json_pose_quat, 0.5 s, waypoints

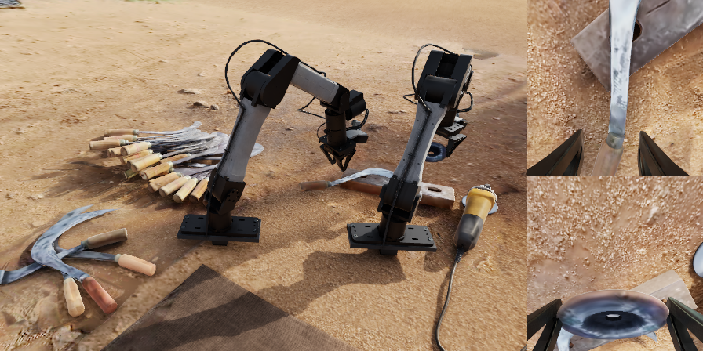R 364 -428 128, 4 -1 -100, -77 -64 -2, 91. L 279 -110 102, 13 -18 -98, -82 -57 -1, 47. Camera -742 54 701, 84 6 -54, 7 -100 0
{"right": {"position": [0.364, -0.428, 0.128], "rotation": [0.003, -0.905, 0.425, -0.019], "gripper": 0.091}, "left": {"position": [0.279, -0.110, 0.102], "rotation": [0.048, 0.880, -0.462, 0.100], "gripper": 0.047}}

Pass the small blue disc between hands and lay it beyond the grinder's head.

{"right": {"position": [0.353, -0.543, 0.093], "rotation": [-0.005, -0.913, 0.407, -0.017], "gripper": 0.050}, "left": {"position": [0.272, -0.106, 0.101], "rotation": [0.042, 0.876, -0.473, 0.085], "gripper": 0.046}}
